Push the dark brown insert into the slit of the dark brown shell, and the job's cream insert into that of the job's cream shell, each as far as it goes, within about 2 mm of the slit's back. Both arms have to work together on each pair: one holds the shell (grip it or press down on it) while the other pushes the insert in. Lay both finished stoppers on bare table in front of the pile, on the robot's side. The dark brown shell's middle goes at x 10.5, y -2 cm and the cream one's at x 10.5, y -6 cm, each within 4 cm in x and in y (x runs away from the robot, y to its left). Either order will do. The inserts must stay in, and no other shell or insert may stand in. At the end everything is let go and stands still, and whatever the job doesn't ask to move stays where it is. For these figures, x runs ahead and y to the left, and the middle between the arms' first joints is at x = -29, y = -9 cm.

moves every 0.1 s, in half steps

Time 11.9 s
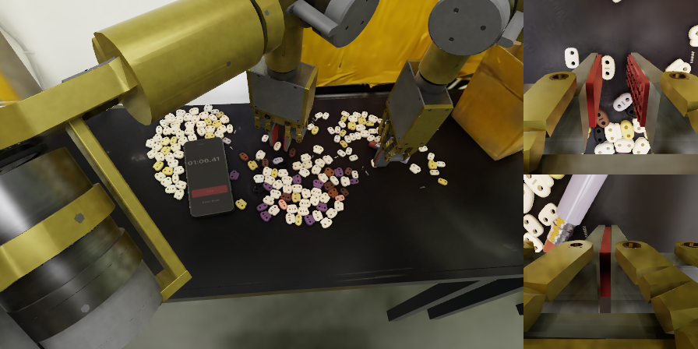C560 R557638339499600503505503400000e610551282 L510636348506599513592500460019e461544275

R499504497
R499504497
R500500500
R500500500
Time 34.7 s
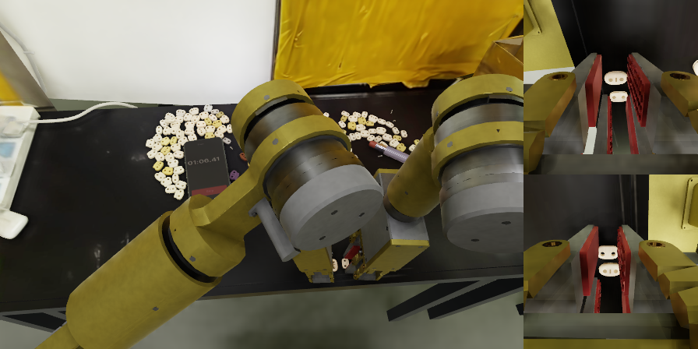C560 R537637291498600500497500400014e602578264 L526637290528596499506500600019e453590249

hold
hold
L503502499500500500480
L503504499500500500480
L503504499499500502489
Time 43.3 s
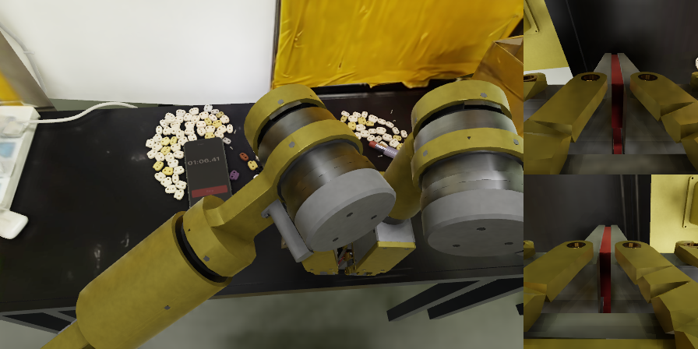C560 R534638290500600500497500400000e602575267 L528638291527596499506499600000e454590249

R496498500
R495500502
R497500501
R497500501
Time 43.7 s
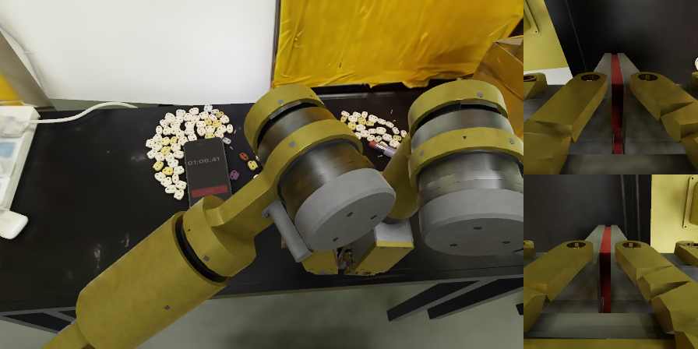C560 R534639291500600500497500400000e602574267 L528638291527596499506499600000e454590249

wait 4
R503496499
R507494499
R507488499 L500494500
R507482499 L500488500
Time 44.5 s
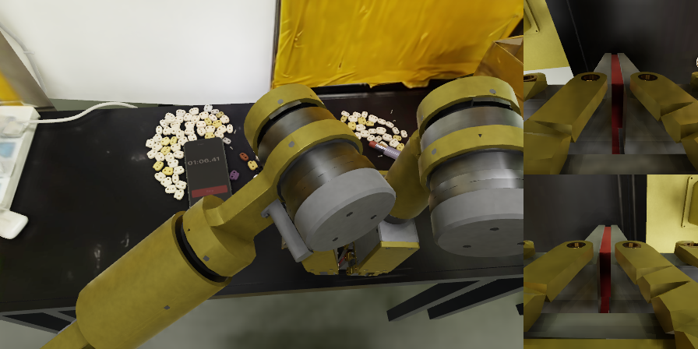C560 R534637290499600500498500400000e602574267 L528638291528596499506500600000e454590249

R506472501500500500524 L498476499500500500522
R506464501500500500524 L496468500500500500522
R504462500500500500521 L488458500501500498520
R504464500500500500505 L481452501501500498505
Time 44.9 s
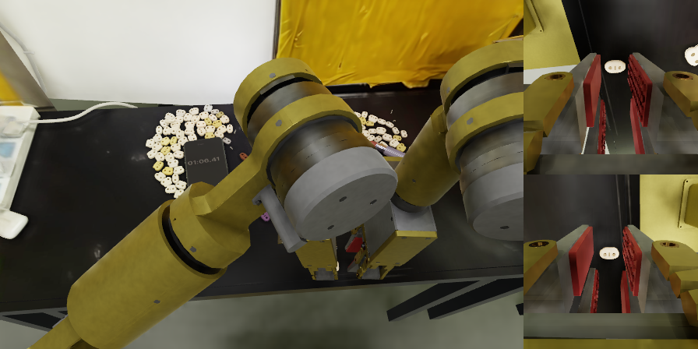C560 R536629290499600500498500400023e602572269 L526631290528596499506500600021e454588251

R502478501 L489470503
R499496502 L501492503
L500500500
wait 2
R496504523503500502500e504496505
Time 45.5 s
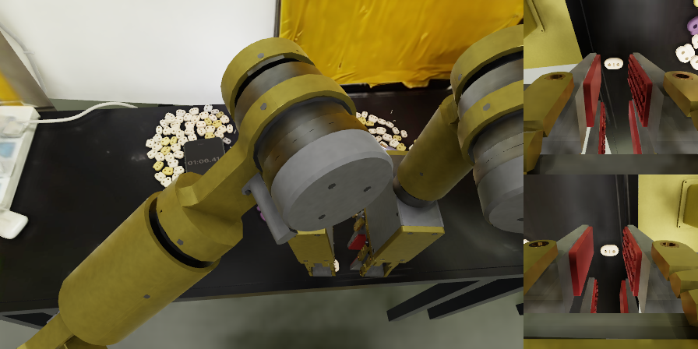C560 R536628291499600500498500400023e602570270 L525628290528596499506499600021e454587252

R492518587510496506500e514486515
R500528659520494509500e524476527
R514524694525494509500e529470530
R533516689525494505500e525468528
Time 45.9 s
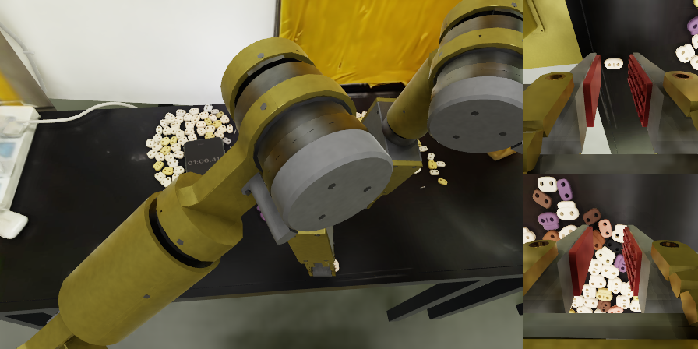C560 R536632319492599512502512401023e606567274 L525628290528596499506499600021e454587252

R531508623518496501500e517478519
R518502549507498499500e508490507
R504500509
hold
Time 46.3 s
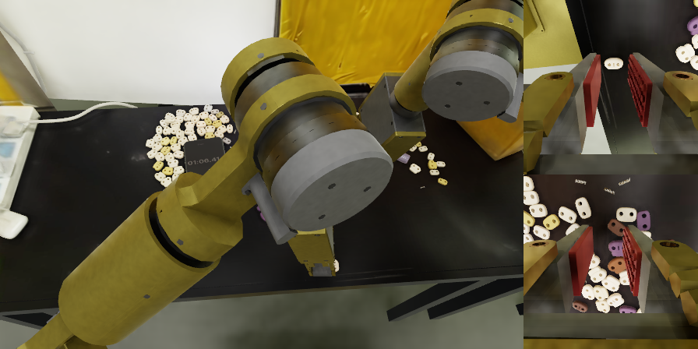C560 R541633336492598520504520402023e609564276 L525628290528596499506499600021e454587252

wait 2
L499502511501502503500e502494505
L493510542508508507500e501482519
L481518579514516512500e498470531
L466522609517522519500e499454543
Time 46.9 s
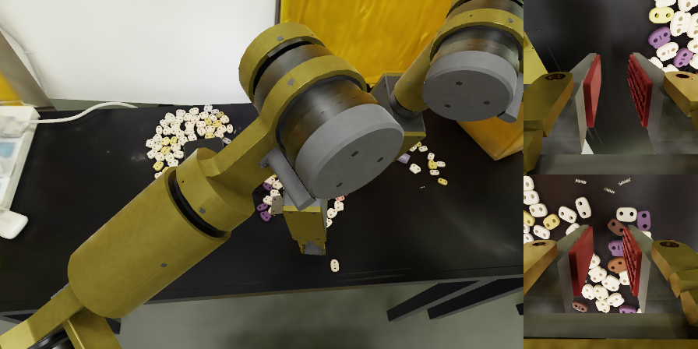C560 R540633336492598520504520402023e609564276 L522631302521598503516493599021e454582257

L451518631521526523500e499444547
L438512637520526525500e499440547
L432504629518526524500e497440542
L428498615515522522500e495444536
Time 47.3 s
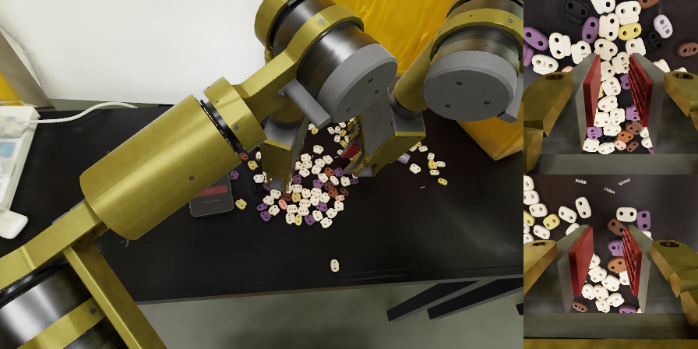C560 R540633336492598520504520402023e609564276 L510634330505599515538484591021e454571266

L437494591511516518500e499454527
L460494551507510513500e500472516
L485496519503504506500e501488507
L497498505
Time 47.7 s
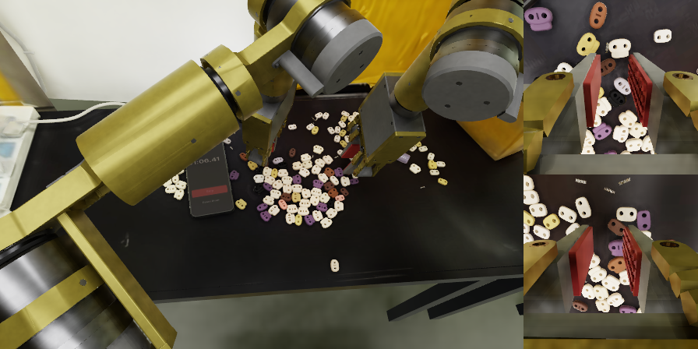C560 R540633336492598520504520402023e609564276 L503633340499598519544483588021e454565269

hold
hold
hold
R500500500505458491500 L500500500499540506500
R500500500508416482500 L500500500498578515500
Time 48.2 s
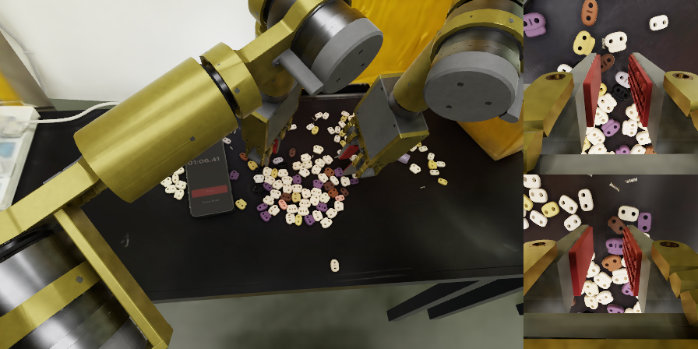C560 R540633335491598520519521404023e609563277 L504633340500598519557484581021e453564270

R503500502510406478500 L496500502499586518500
R502498504511406481500 L499500502499586518500e474476517
R503500502509406480500 L496500502500586516500e478478515
R503500502509406480500e500498500 L494498503500586516500
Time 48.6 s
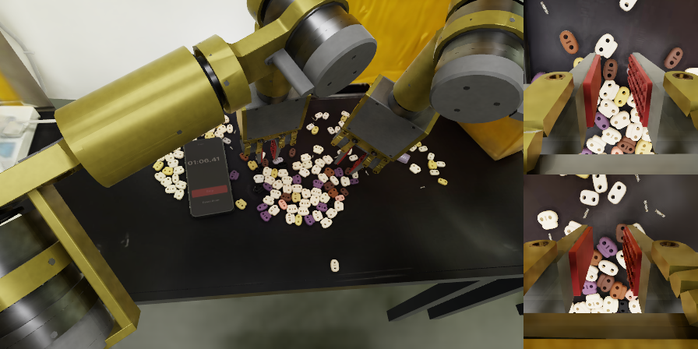C560 R540633336491597521587518454023e612558281 L503633340500598519598497518021e449560273

R502498501509408480500e496508495 L497498501500546509500
R498500499508408482500 L499498502501506503500
R500500500509406480500
R504500505511408481500 Le508512493
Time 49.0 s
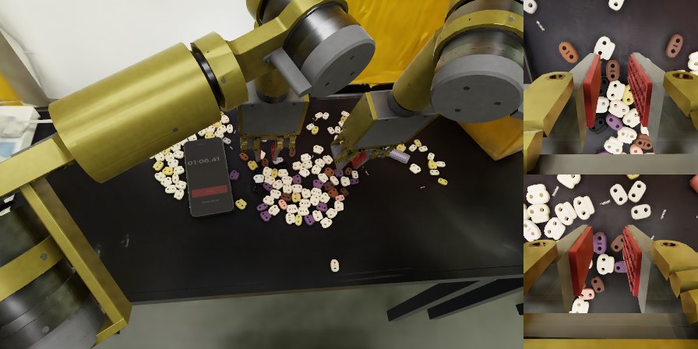C560 R539633335491598520598505517023e613557281 L503633340500598519600499506021e448559274

R502500501506450490500e498510496 Le508512493
R502498501501492498500e492518491
R497500498
hold
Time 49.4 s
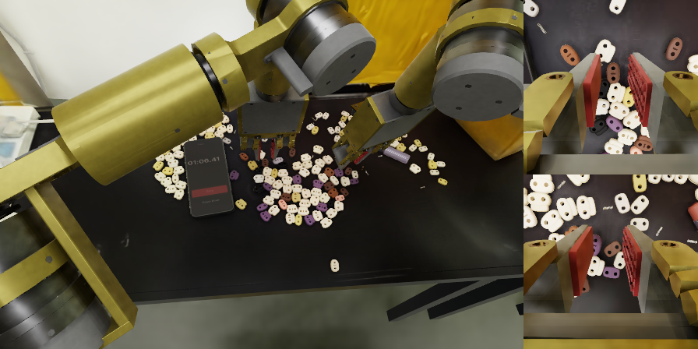C560 R540632336491597521592500538023e613558281 L503633340499598520600499507021e448560273

hold
hold
hold
hold
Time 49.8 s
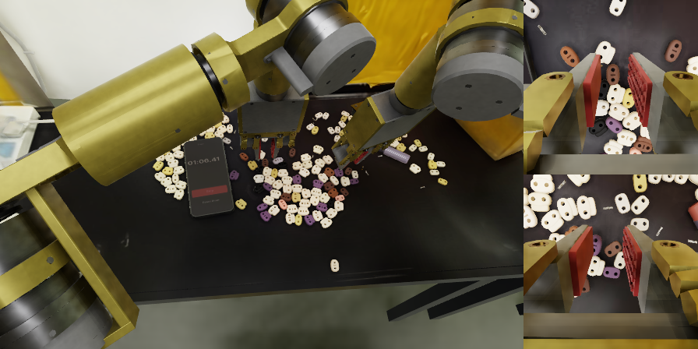C560 R540632336491597521592500538023e613558281 L503633341500598520600499507021e448560273

R500502500500500500477 L500502500500500500479
R502504501501500498477 L500504500500500500479
R502504501501500498487e488520489 L499504502500500500488
R502506501e487524486
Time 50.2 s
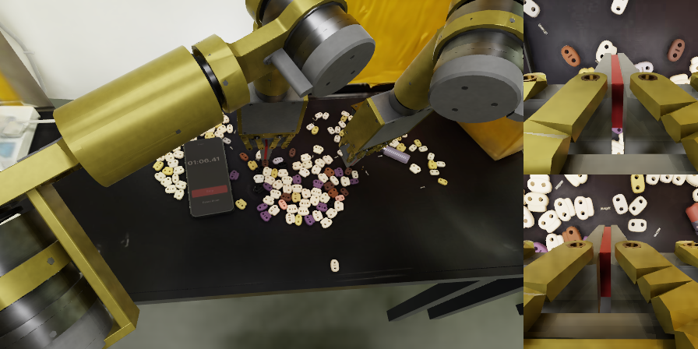C560 R540633337492597522592499539000e612559280 L502633341499598520600499507000e448560273

R498506499 L500504500
R500504500 L500504500
R500504500 L500504500
R502506501e493514492 L500504500
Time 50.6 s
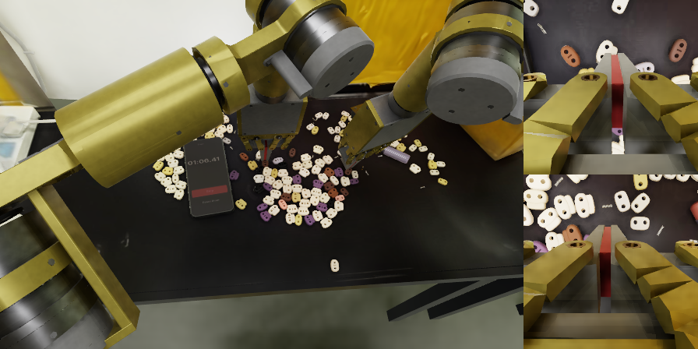C560 R540634336491597521592500539000e611561279 L502634341499598519600499507000e449560273

R502506501e494516490 L500504500
R498506499 L499504502
R500504500 L499504502
R502504501 L500504500e507508495
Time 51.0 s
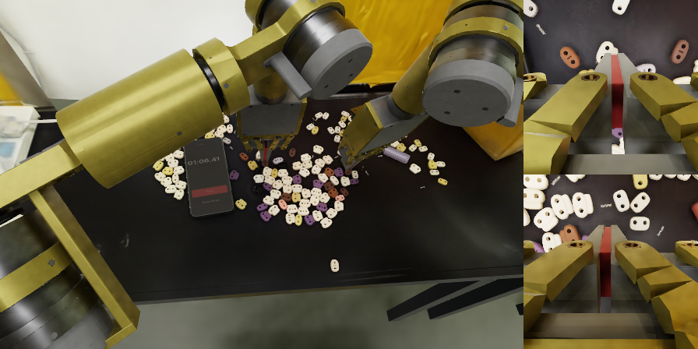C560 R540635336491597521592500539000e610563278 L502635341499598520600499507000e449560273

R502504501 L500506500e507508495
R502506501 L503506499
R502506501 L500504500
R502504501 L500504500
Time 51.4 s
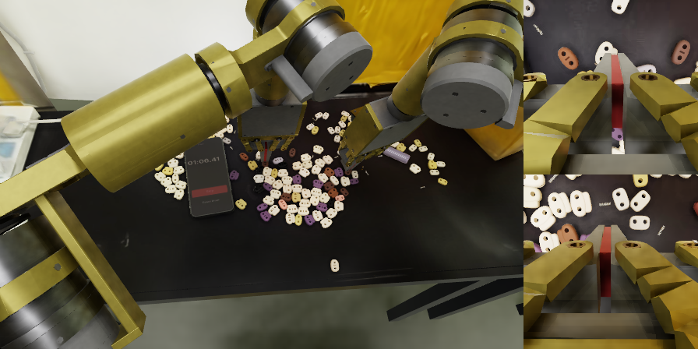C560 R541636336491597521592500539000e610563277 L502636341499598520600499507000e449561272

R502504501 L500504500
R502504501 L499504502
R502504501e495510493 L501504503
R502504501e495510493 L502504501
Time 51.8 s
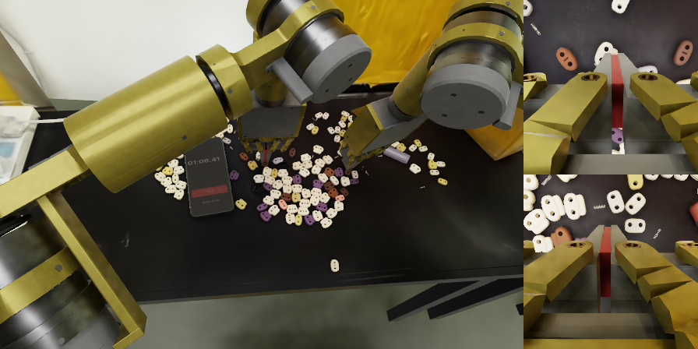C560 R541636337491597521592500539000e610564277 L502636341499598519600499507000e450561272

R498504499
R500502500 L500502500
R500504500 L501502503
R502504501 L502504501
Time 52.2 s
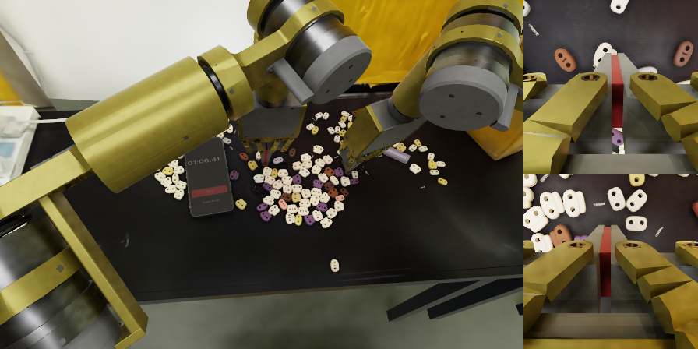C560 R541637337492597521592500539000e610565277 L503637341499598519600499507000e450561272

R502504501 L500504500
L499504502
R502504501 L501504503
R502504501 L502504501
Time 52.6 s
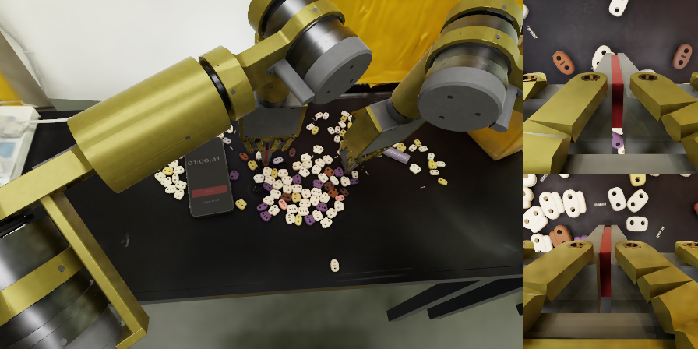C560 R541637337491597521592500539000e610565276 L503637342499598520600499507000e450561272

R500500500 L500500500
L500500500
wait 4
R500502500 L501502503
R502504501 L504502505
R504502505500510500500 L506500506
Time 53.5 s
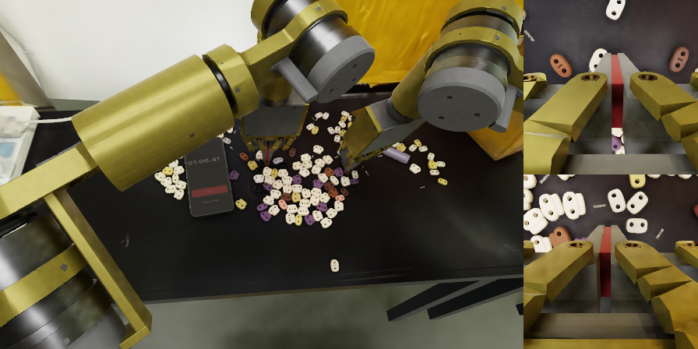C560 R541638338491597521593500538000e610565276 L503637343499598520600500507000e451560272

R507502508500522500500 L504500505
R504500509500526500500 L507502516
R505500507500528500500 L510502524
R500500500500500500500 L500500500
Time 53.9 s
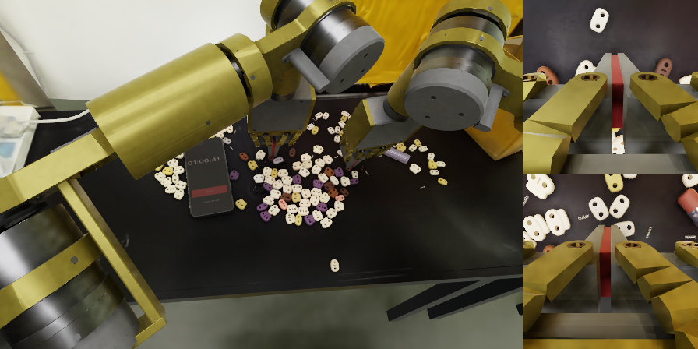C560 R542638339495597523597500523000e607564276 L506637345500598520600499506000e454558273

R500500500500500500500 L500500500
R505502503500510500500 L500502504
R500500500 L501498503
hold
